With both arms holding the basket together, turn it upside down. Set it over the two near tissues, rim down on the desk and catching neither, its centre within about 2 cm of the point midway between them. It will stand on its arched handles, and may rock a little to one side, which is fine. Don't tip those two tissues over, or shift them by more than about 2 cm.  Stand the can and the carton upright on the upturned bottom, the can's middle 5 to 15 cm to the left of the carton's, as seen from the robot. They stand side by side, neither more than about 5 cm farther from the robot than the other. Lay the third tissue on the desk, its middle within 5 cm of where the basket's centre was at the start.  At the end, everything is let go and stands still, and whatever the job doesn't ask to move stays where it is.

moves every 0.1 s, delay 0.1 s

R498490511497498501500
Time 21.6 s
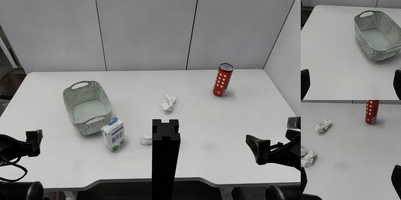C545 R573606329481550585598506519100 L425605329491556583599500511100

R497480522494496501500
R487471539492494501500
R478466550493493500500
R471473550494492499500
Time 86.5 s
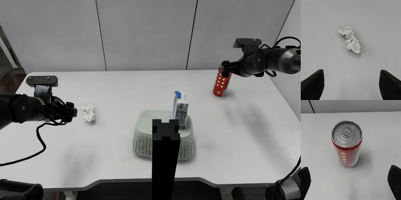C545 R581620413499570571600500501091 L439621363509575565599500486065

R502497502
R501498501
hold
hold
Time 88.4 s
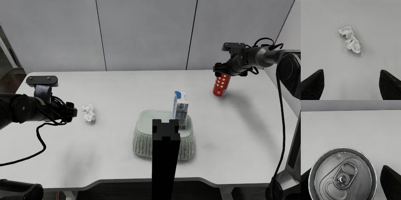C545 R581638433500577564600499501073 L439621363509575565599500486065

R497501500
R497501500
R497501500
R497501499
R497500500
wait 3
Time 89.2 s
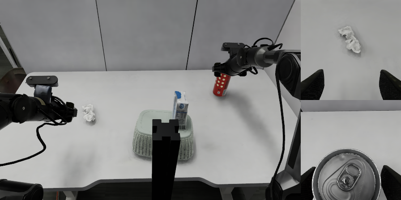C545 R581638433499577564600499502073 L439621363509575565599500486065

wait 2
R500500499500500500494
R500500499500500500494
R500501499500500500489
R500500499500500500489
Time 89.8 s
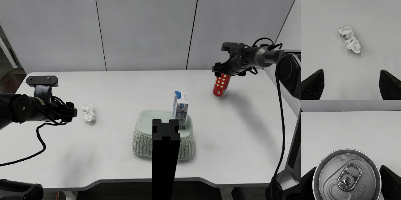C545 R581638433499576564600499502065 L439621363509575565599500486065

R500500499500500500489
R501501499500501500489
R502501499500501500489
R502501499500501500494
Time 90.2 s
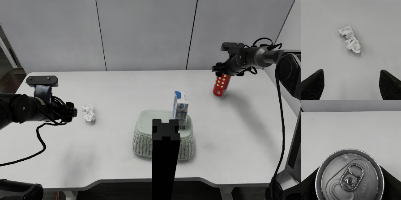C545 R580638433499576564600500502057 L439621363509575565599500486065

R501501499500500500494
R498488499500500500494
R495474498500500500505
R484459495499499500500
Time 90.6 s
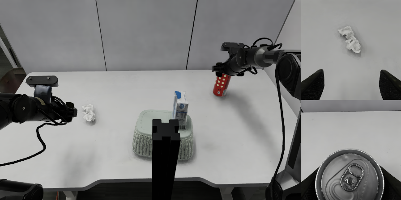C545 R580638433499577564600500501057 L439621363509575565599500486065

R472443494
R457432494504492500500
R448429493506485502500
R441435489506481502500
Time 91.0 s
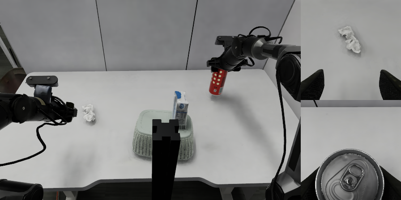C545 R571628429497581559600500506057 L439621363509575565599500486065

R437442484504480503500
R433448480504480503500
R432451477504480503500
R432454474504480504500
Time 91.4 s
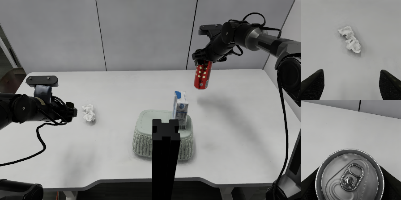C545 R551616422483581555596502527057 L439621363509575565599500486065

R433456471504480504500
R435458467504479504500
R435460464504478505500
R438462459503477505500
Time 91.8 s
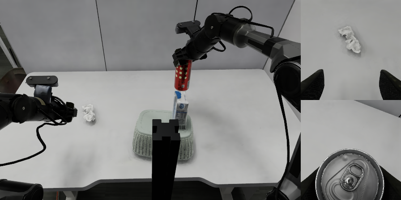C545 R529610412469582548587504548057 L439621363509575565599500486065

R440464456503476506500
R446467451503474506500
R451469448503473506500
R463474447502472506500
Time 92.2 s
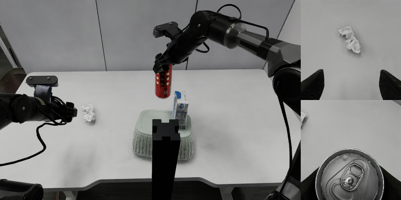C545 R511605396455582536571508570057 L439621363509575565599500486065

R472481445501471506500
R484488450500472506500
R491491455500474506500
R497498466502483505500
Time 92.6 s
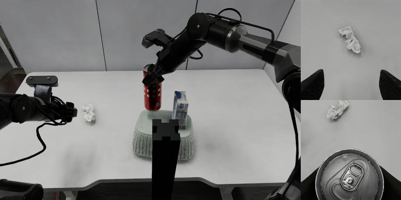C545 R503604379444581518546513588057 L439621363509575565599500486065

R501503475502491505500
R500504488503497505500
R497502496504499505500
R496498501504500505500
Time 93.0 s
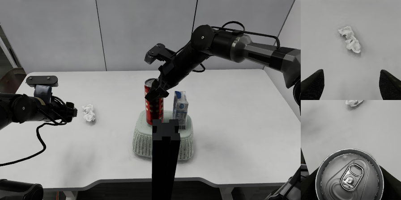C545 R504611371442581509535515592057 L439621363509575565599500486065

R496498502504500505500
R496500501502500504500
R497503500501500503500
R498503499
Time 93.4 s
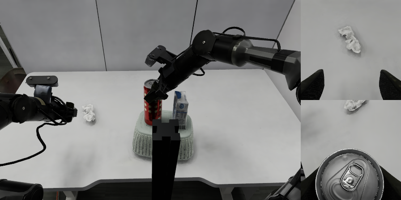C545 R503611371439578513535513593057 L439621363509575565599500486065

R499504498
R499504498
R500503497
R500503497
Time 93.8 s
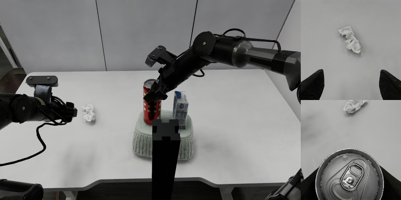C545 R503611372438577514536512593057 L439621363509575565599500486065

R500504497
R500504498
R500503498
R500503498
R500503498
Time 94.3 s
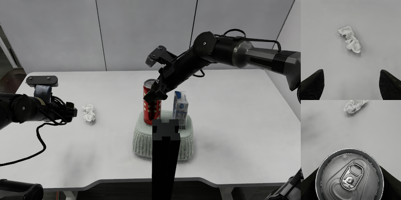C545 R503611372437577514535512593057 L439621363509575565599500486065

R500503498
R500503498
R500503498
R500503498
R500502498
R500502498
R500502499
R500502499
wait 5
R500501500500500499515
R500501500500500499515
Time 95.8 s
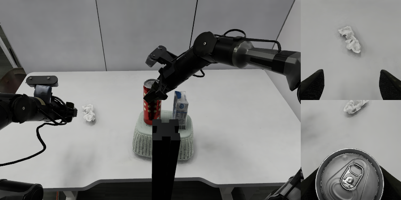C545 R503612372437577513535513593060 L439621363509575565599500486065

R500499501501500500509
R499491504503500502500
R499489504504500502500
R499489504504500502500
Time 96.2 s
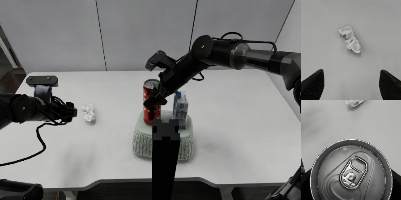C545 R503615370439579510535515592071 L439621363509575565599500486065

R499490504503500502512
R499491504503500501512
R499493503502500501506
R499496502
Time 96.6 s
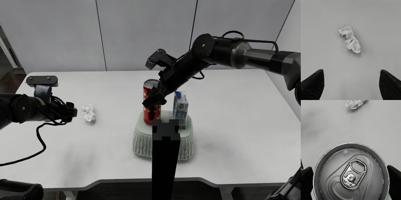C545 R503613371438578511535514593082 L439621363509575565599500486065

hold
hold
R503497500
R506494499
R512487497
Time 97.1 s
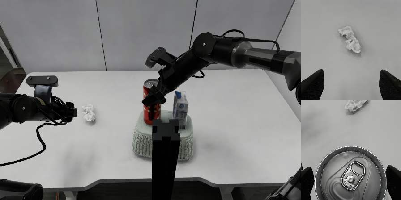C545 R503612371438577512535513593083 L439621363509575565599500486065

R518481495
R526474493
R531469491
R540473491499503499500
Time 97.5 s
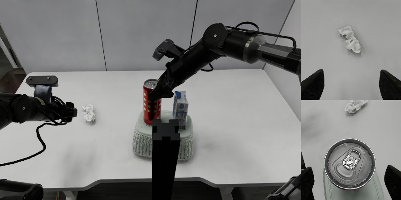C545 R509604370437577514534512593083 L439621363509575565599500486065

R548479492499507499500
R557492494499509499500
R563504494498509498500
R559512493498506498500
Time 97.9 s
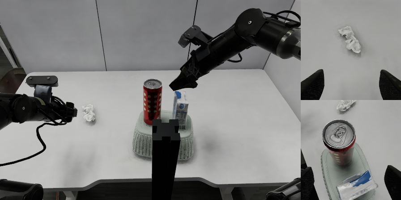C545 R525596370438576521542509590083 L439621363509575565599500486065

R551513493498504499500
R535511493497502500500
R523509493497501501500
R511507494497500501500
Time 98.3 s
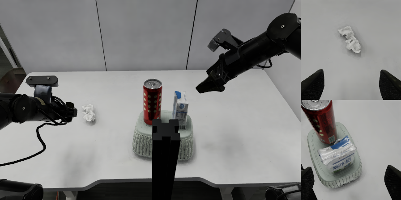C545 R542598369441577526548507587083 L439621363509575565599500486065

R504505494497499501500
R500505494497499501500
R499505494496499502500
R499505494496499502500
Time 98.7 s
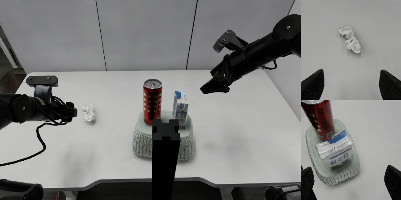C545 R544598369441577526548507587083 L439621363509575565599500486065

R499505494496500501500
R499504496497500501500
R499503497
R499501498
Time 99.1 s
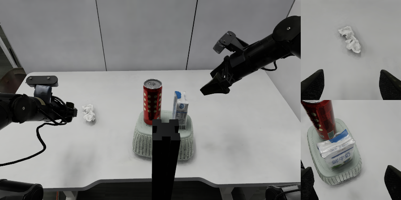C545 R544599368441577525548509587083 L439621363509575565599500486065

hold
hold
hold
hold
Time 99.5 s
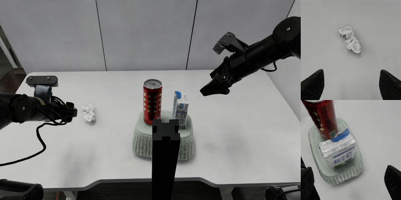C545 R544599368440577524548510587083 L439621363509575565599500486065

hold
hold
hold
hold
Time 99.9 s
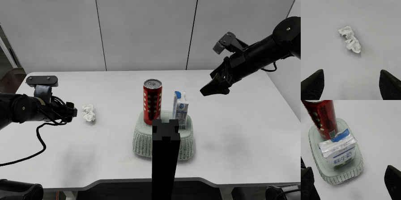C545 R544599368440577524548510587083 L439621363509575565599500486065

hold
hold
hold
hold
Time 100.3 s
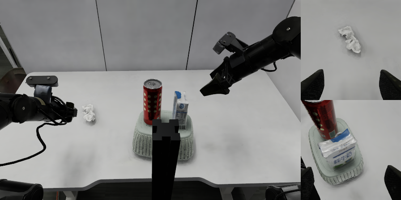C545 R544599368440577524548510587083 L439621363509575565599500486065

hold
hold
